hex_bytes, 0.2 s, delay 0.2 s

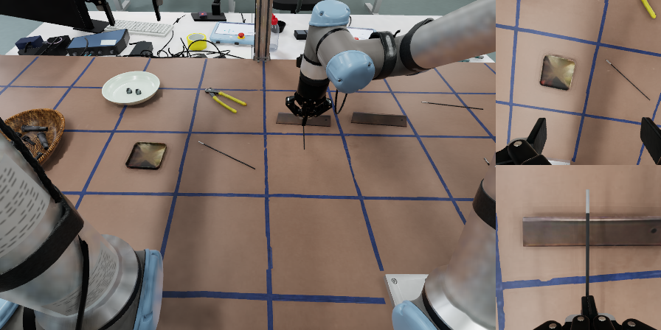R 171 524 625, 1 99 13, 100 0 -9, 2. L -223 229 576, 4 100 -1, 98 -4 17, 88. Camera 591, 1 76 65, 100 -1 0

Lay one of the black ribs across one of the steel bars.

7F47FD847800800800FFE800800800800800800000
